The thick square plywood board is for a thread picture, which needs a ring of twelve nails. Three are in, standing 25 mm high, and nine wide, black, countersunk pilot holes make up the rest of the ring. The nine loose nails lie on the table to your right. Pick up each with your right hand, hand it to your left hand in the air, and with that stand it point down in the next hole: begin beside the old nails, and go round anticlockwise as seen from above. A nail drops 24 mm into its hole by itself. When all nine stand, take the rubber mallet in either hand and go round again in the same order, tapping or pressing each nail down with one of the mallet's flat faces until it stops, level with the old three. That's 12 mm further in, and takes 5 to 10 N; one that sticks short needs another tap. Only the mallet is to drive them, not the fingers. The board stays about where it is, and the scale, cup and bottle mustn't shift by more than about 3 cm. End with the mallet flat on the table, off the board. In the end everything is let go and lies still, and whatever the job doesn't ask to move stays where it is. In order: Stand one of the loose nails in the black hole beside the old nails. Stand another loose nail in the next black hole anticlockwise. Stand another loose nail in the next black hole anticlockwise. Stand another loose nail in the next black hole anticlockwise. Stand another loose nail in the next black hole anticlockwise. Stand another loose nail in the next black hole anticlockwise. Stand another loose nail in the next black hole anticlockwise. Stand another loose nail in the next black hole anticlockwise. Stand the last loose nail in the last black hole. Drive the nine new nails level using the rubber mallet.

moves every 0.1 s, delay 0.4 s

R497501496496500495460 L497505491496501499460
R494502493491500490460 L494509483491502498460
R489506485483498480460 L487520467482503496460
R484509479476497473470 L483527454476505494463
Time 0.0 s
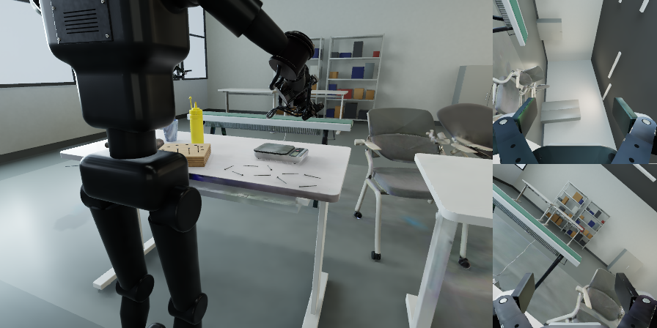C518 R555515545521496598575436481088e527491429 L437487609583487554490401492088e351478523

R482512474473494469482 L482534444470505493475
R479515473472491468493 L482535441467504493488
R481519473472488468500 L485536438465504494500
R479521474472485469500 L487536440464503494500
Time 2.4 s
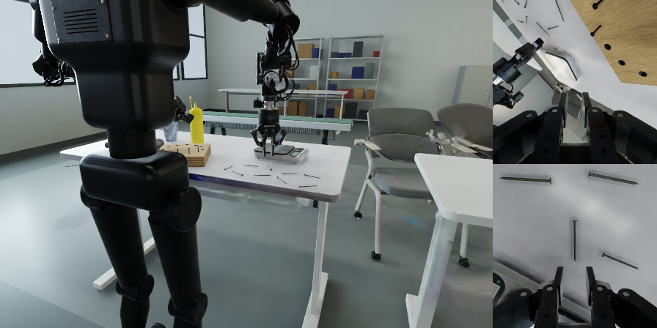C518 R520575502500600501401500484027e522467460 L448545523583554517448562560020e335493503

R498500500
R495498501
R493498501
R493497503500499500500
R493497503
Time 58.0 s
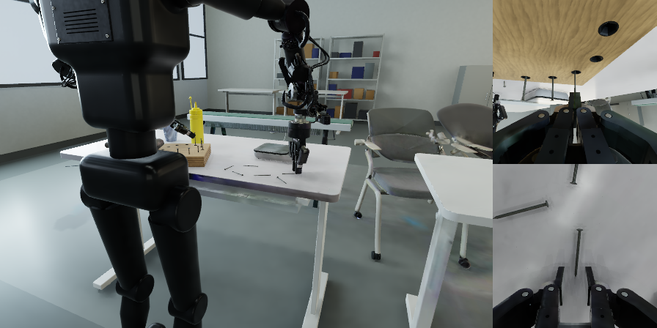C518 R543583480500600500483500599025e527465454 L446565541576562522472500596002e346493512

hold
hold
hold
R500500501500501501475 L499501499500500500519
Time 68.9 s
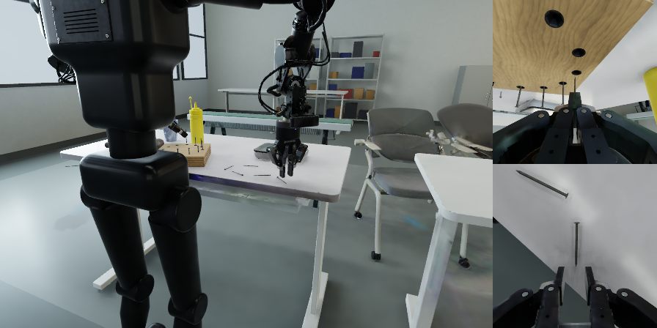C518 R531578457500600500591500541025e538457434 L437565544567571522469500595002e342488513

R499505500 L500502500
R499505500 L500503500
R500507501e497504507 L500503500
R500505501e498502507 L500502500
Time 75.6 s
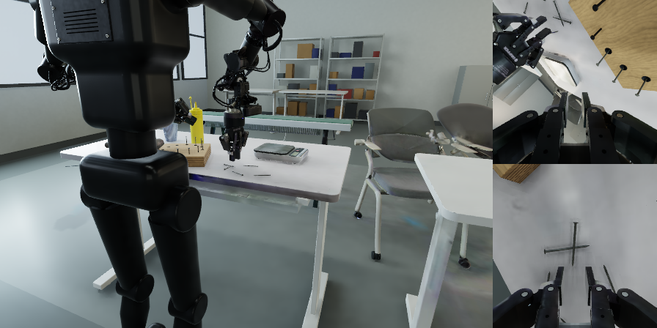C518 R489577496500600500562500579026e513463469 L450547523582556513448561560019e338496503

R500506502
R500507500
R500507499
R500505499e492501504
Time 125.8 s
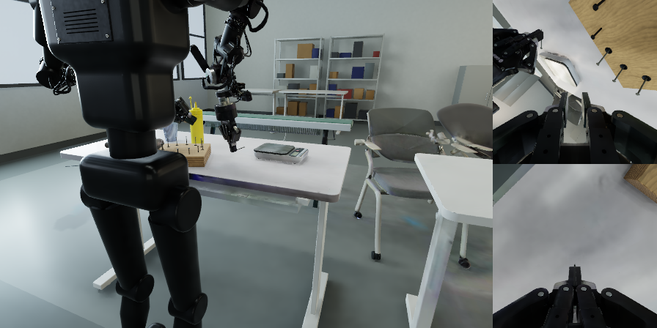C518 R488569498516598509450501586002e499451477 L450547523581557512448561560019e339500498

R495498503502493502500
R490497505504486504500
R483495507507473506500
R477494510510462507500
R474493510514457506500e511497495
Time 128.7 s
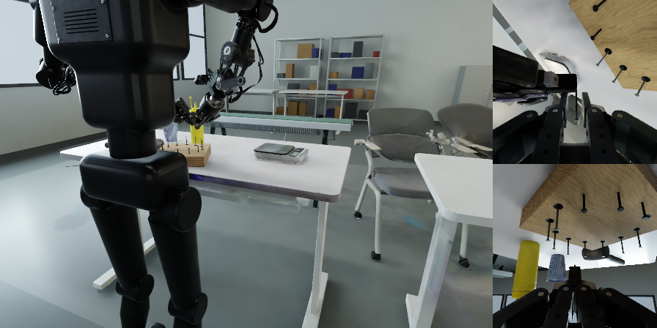C518 R452552519451564559423501436002e506454474 L450547523581557512448561560015e339501498

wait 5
R500500500500500500526
R500500500500500500526
R500500500500500500518
L499502502
L499501501
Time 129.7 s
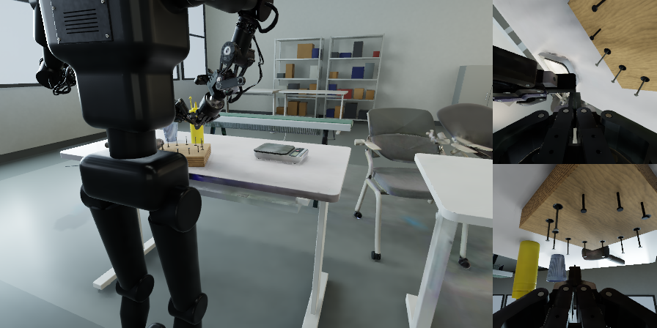C518 R451552519451564559423500436005e506454474 L450547523581557512448561560002e339501498

hold
hold
R504498497 L499500500
R507495494 L498500499501500500499
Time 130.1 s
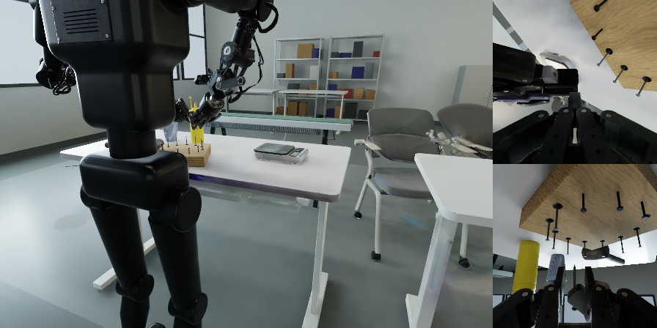C518 R451552519451564559423500436025e506453474 L450547523581557512448561560002e339500498

R519491486e525494485 L489500493507505503499
R528489480e535493477 L479500487513509506499
R539493477 L468502480519513510499
R542496475 L461505475523516512499
R544500473e535497465 L460510476523518512499
R543501474e536500459 L463515478522518513499
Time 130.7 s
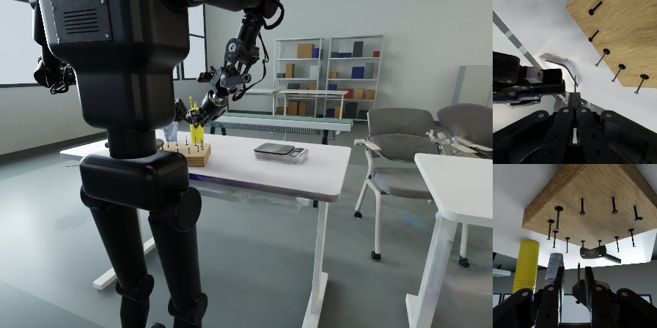C518 R456549515450564559424501435025e511452470 L448546521581558513450556566002e336499497

R544503475 L471523483519516511499
R541504477 L478528486516514509499
R531504483e518503469 L486530493509508506499
R521503488e516505470 L493528496503504503499
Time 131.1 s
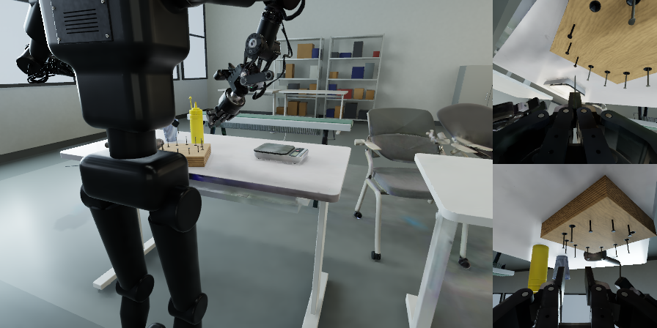C518 R471548504450564559424501435025e524449459 L434549512574565515462522590002e327491497

R512501495 L498520499
R506501499 L500513499
L501506500
Re503503493 L500502499
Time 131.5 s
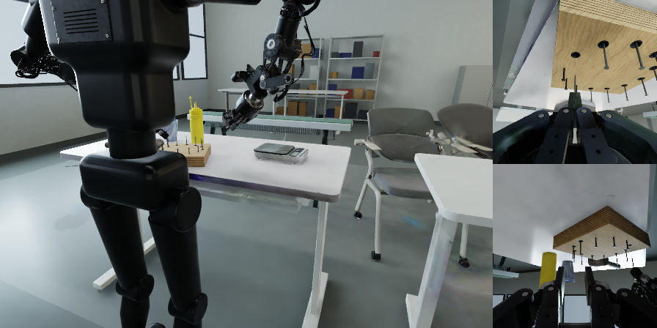C518 R485549496450564559424500435025e533449447 L427559507569570516477501597002e325488497

Re503503493
hold
hold
hold
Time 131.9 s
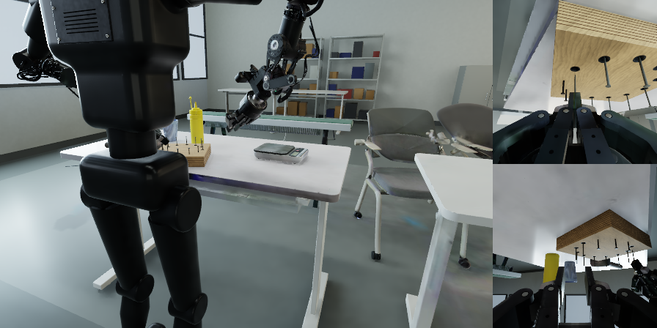C518 R487549495451564559423500436025e535450443 L426564507569570516478500597002e326490496

hold
L500502500
L500503500
L500504500
L500504499
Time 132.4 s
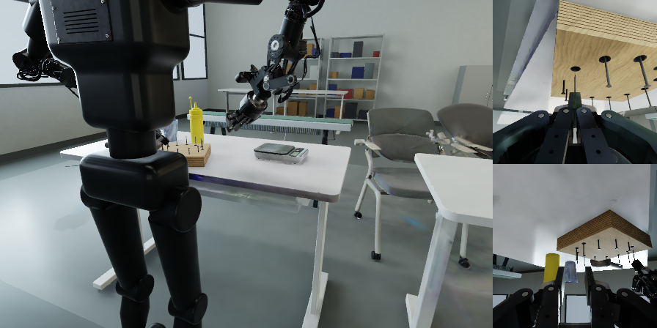C518 R487549495451564559423500436025e535451441 L427564507569570516478501597002e326490496

L500504499
L501504500
L501503500
L501503500
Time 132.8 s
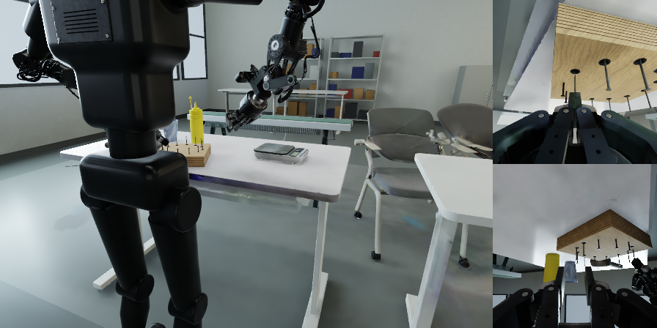C518 R487549495451564559423500436025e535451441 L426565507569570516478500597002e326491496

L501503500
L500504500
L500502500
L501501499
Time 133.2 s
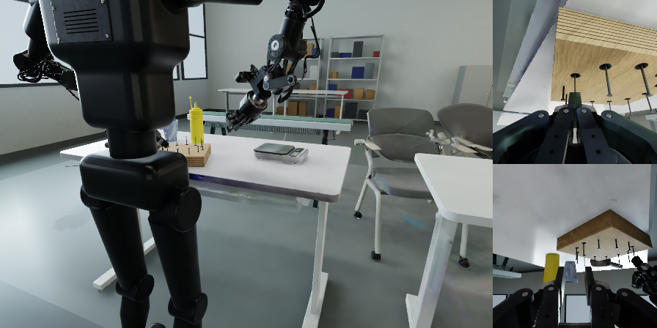C518 R487549495451564559423500436025e535451441 L426566507569571516478500597002e327491496

hold
hold
hold
hold
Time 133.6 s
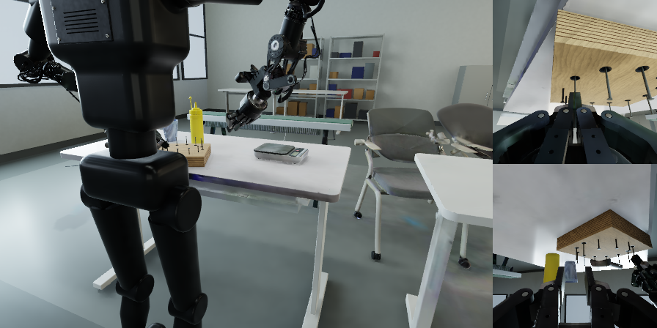C518 R487549495451564559423500436025e535451441 L426567507569570516478500597002e327492496

L499501500500500501519
L499501500500500501519
L500500500501500500514
hold
hold
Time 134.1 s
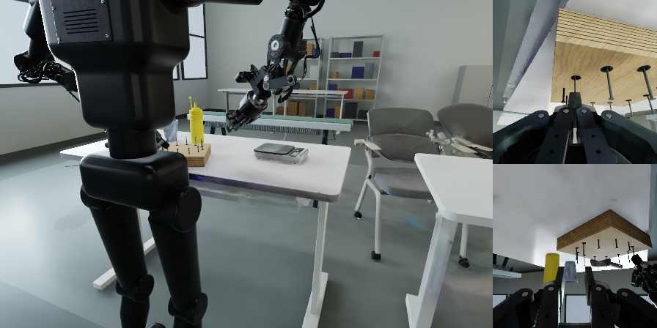C518 R487549495451564559423500436025e535451441 L426567507569571515478500597004e327492496

hold
hold
hold
hold
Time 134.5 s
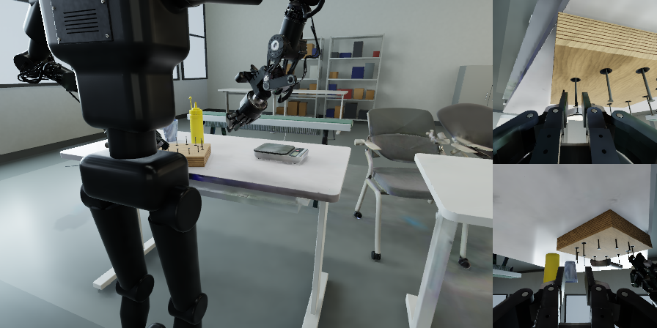C518 R487549495451564559423500436025e535451441 L426568507569571516478500597019e327492496

L500496501
L499493502
L491482510501501501500
L485471517502502502500
L473470529506505503500
L464473537508508505500
L456483547510509506500
L455490550510509505500
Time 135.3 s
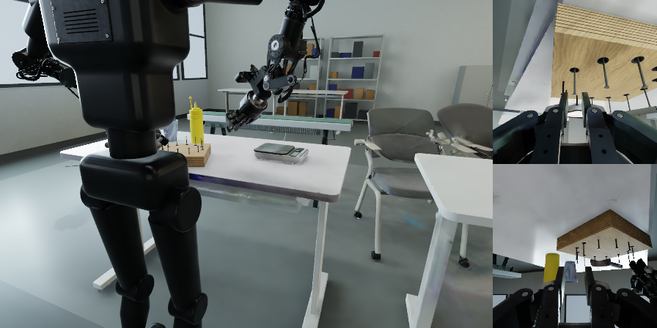C518 R487549495451564559423500436025e535451441 L425562508569571515479500598019e325488497

L451500552509508506500
L452503552509507506500
L453508551509507506500
L454510550508508505500
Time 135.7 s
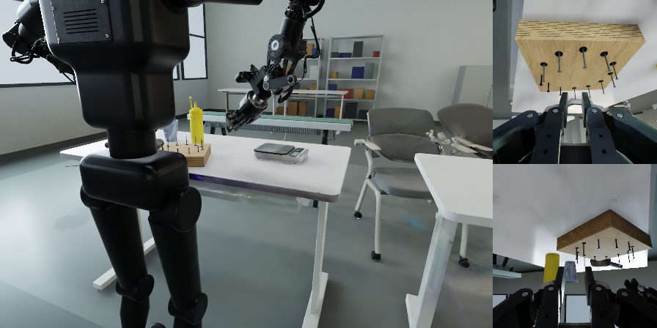C518 R487549495451564559423500436025e535451441 L412553522568572513491490599019e319472501

L458515545508509505500
L463520541509509505500
L475519528506507504500
L485515518504505503500
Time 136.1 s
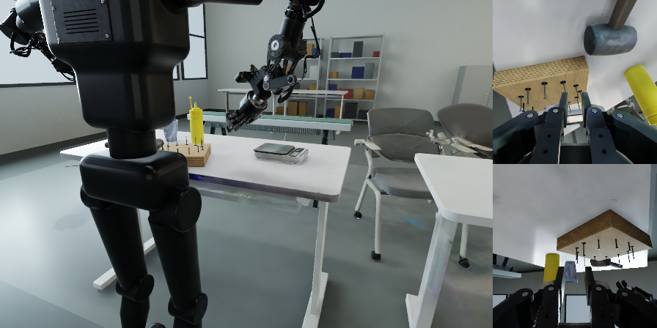C518 R487549495451564559423500436025e535451441 L394555541565575513505478597019e318466502

L495507508502503501500
L499502503e503498505
Le502496504
L499498504
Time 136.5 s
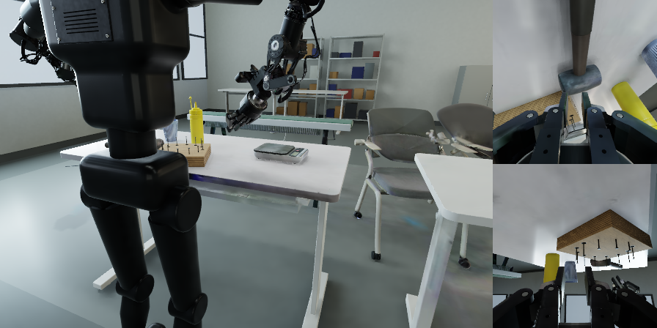C518 R487549495451564559423500436025e535451441 L381562555562578514518469593019e321470506

L498498504
L498499502
hold
hold
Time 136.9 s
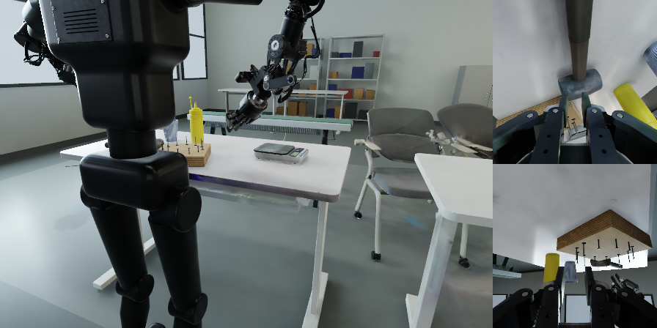C518 R487549495451564559423500436025e535451441 L381563555562578513520468593019e323471507

hold
hold
hold
L502503501500500500537
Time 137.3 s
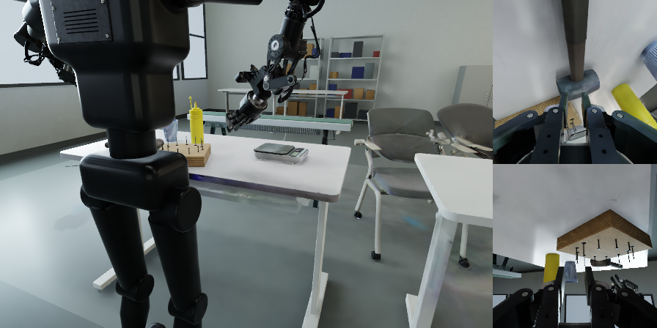C518 R487549495451564559423500436025e535451441 L380563556561578513520468593019e323471507

L503507501500500500537
L507516501500500500525
L510522500500500499506
L513525499
L513526499e519517509
L513523500e518514509
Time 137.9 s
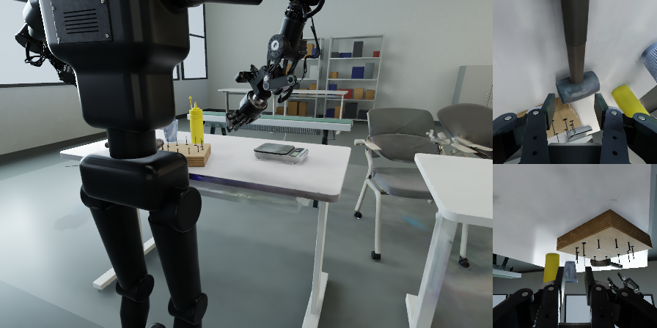C518 R487549495451564559423500436025e535451441 L380565557561578514520468593052e324472508

L513517503
L511512502
L509510499
L506506500
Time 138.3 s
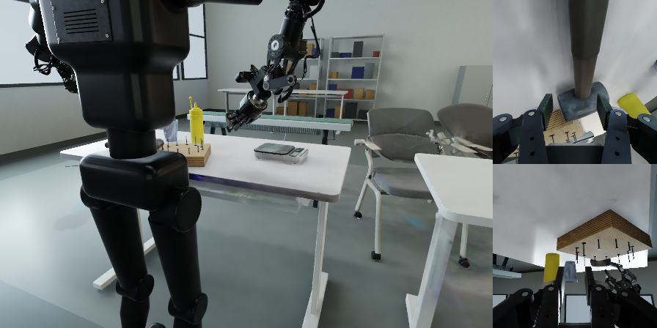C518 R487549495451564559423500436025e535451441 L384575557562578514519468593056e329479510

L505504499
L503503499
L501502499
hold
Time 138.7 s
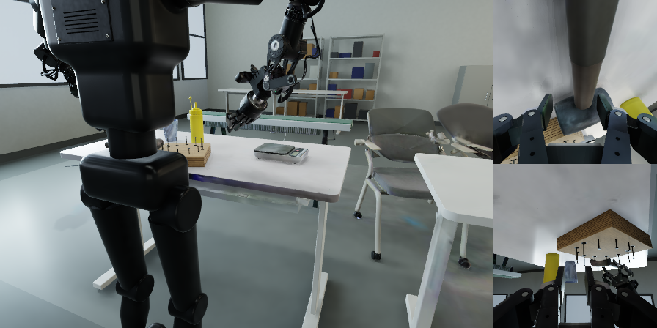C518 R487549495451564559423500436025e535451441 L387579558562577514519468593056e334483511

hold
hold
L501501500499500500460
L501501499499500500460
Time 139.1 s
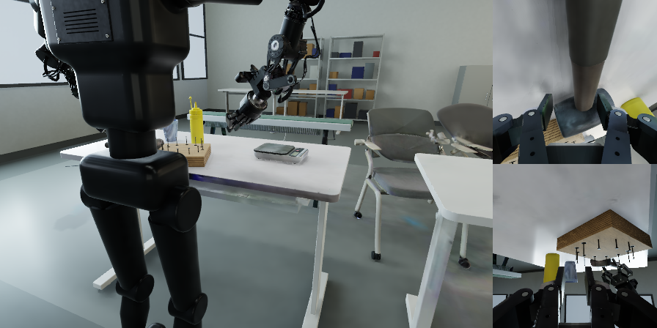C518 R487549495451564559423500436025e535451441 L388580558562577514519468593056e335484511

L501500499500500500460
L500502495499501501475
L499503495499501501476
L499503495499501501476
L499502495
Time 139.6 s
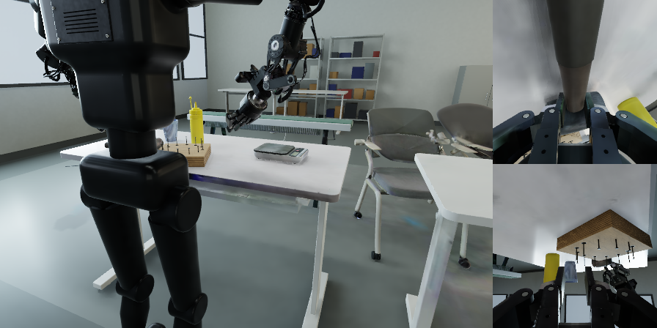C518 R487549495451564559423500436025e535451441 L389579559562577515518467593025e335484512

L500502495
L500502496
L499502496
L499502496
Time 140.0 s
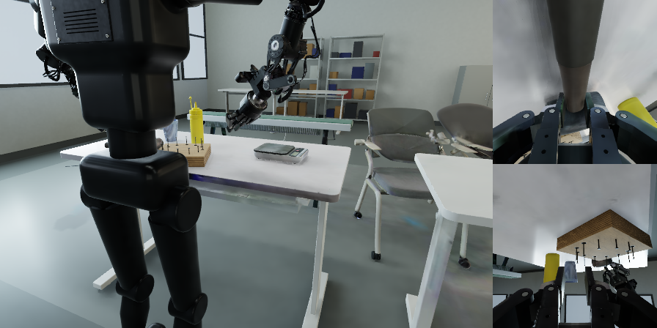C518 R487549495451564559423500436025e535451441 L389579559562577515518467593025e335484511

L499502496
L499501496
L499495496
L499489497
L502473499498497498490
L504460502497494497490
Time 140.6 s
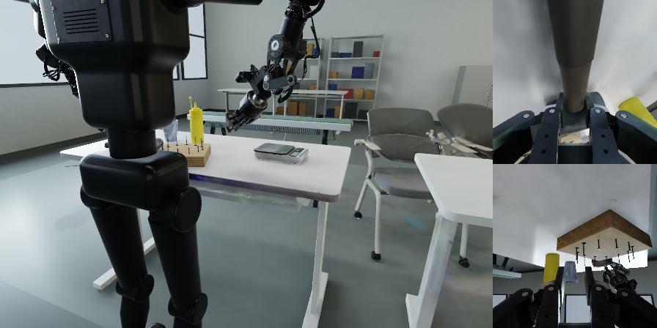C518 R487549495451564559423500436025e535451441 L389579559562577515519467593025e335484511

L510452498491488493490
L515450494485482490490e482467497
L523455488480478488490e487473497
L527460486476476488490
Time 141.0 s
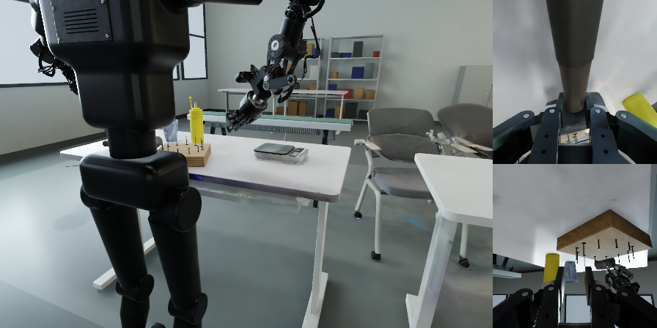C518 R487549495451564559423500436025e535451441 L389574555562578512518472594025e330478511

L536464481474476487490
L540468478473477486490
L543474475471479487490
L545478474470479488490
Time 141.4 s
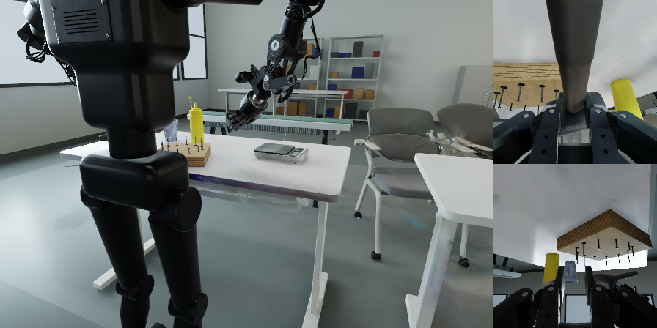C518 R487549495451564559423500436025e535451441 L395558550568572510493493599025e324469510

L550482472470481487490
L552485469470483487490
L552490469468483488490
L553492468467484487490
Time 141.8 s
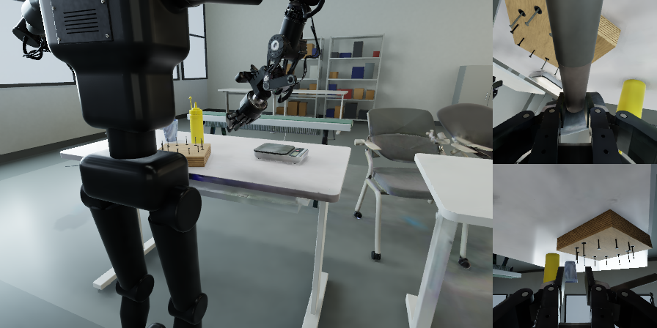C518 R487549495451564559423500436025e535451441 L413545540578562507459542581025e323468508

L552497468468487488490
L551500469470488489490
L540507477479491492490
L531512482486495494490
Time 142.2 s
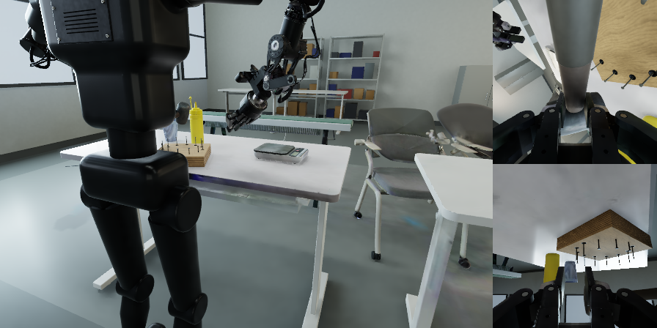C518 R487549495451564559423500436025e535451441 L433541529586551504452578540025e327477508

L517517492493498497490
L509517497497499498490
L503514500e506512492
L502508500e504509492
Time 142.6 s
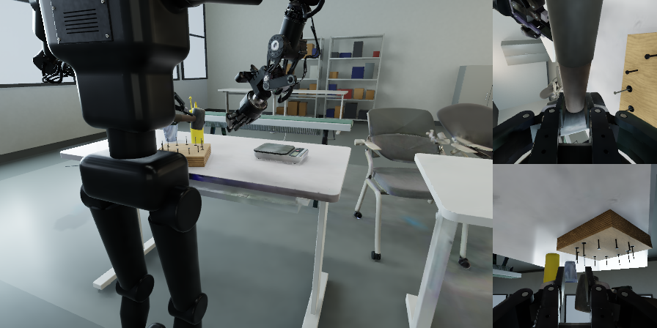C518 R487549495451564559423500436025e535451441 L449544517591541501459591502025e335490506

L502502501
L502499502
L503496502
L502496502
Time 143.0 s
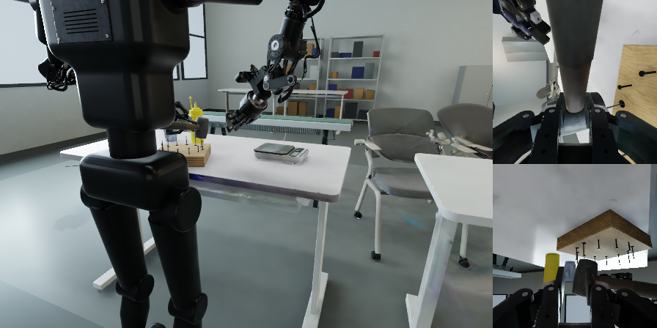C518 R487549495451564559423500436025e535451441 L452551516592540500460592497025e339496504

L502496502
L502496502
L502497501
L501498501
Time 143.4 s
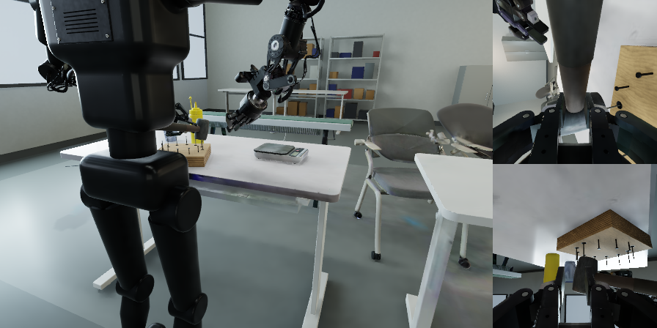C518 R487549495451564559423500436025e535451441 L452552515592540501460592497025e339497503

hold
hold
hold
hold
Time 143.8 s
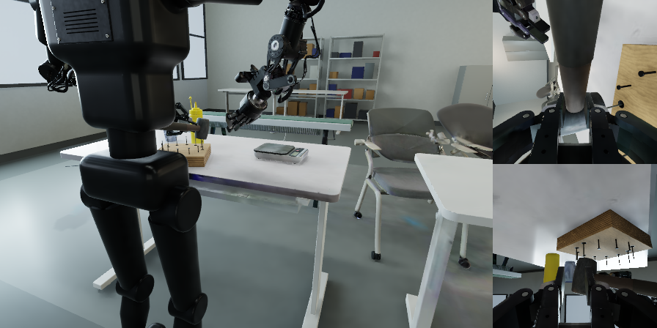C518 R487549495451564559423500436025e535451441 L453551516592539501461592497025e339497503

L501502501
L501504501
L502505501
L502506501
L499508499
L496510498
L496514497
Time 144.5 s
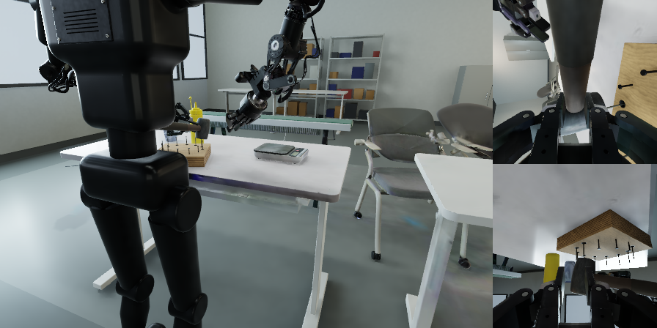C518 R487549495451564559423500436025e535451441 L453552517592539501461592497025e340497503

L497518498
L495519497
L492517497
L491515496
